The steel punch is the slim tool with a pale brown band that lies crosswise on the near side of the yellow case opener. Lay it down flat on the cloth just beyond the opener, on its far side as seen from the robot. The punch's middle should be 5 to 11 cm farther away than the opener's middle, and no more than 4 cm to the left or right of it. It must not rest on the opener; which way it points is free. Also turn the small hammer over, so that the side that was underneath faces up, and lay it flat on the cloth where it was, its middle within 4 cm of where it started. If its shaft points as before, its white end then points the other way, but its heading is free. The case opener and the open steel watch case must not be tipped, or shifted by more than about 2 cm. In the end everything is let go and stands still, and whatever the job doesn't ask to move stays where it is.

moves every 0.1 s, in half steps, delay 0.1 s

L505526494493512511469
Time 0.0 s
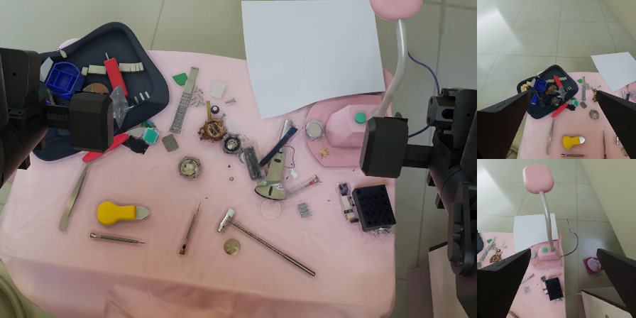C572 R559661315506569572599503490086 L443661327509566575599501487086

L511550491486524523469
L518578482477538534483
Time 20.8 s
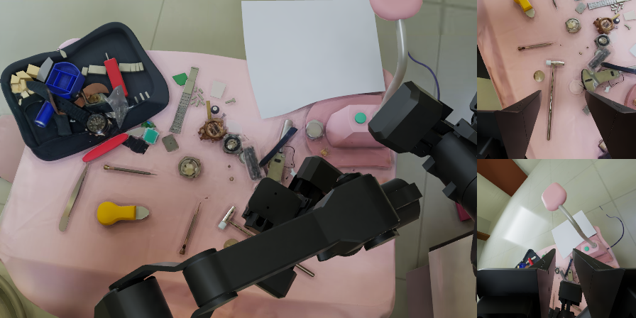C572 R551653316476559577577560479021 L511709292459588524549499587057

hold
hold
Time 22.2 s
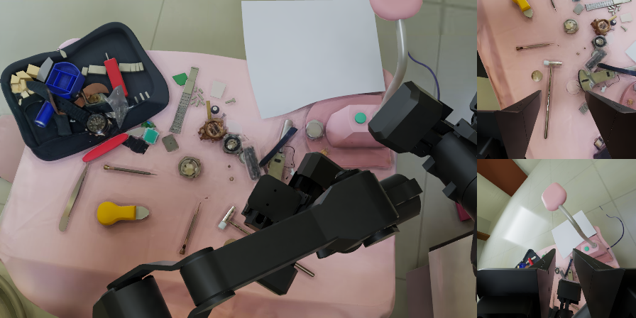C572 R551653316476559577577560479021 L512708293460588525549498587057

done
